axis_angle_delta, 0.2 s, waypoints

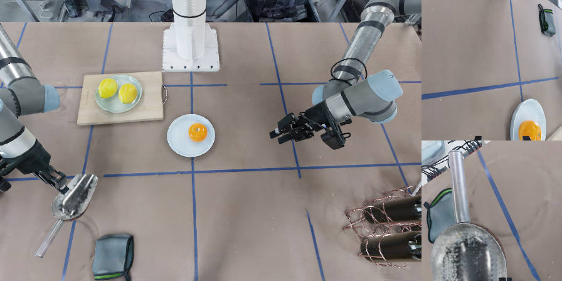R 675 -386 136, 38 18 -91, -38 -86 -33, 3. L 551 267 169, 8 -67 -73, -9 -74 67, 46. Camera 853 4 825, -42 7 -91, 6 100 5

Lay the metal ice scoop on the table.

right position: -1.6 13.8 -2.3; rotation: -0.02 0.11 0.99 4.6; gripper: 0.0
left gripper: 4.6
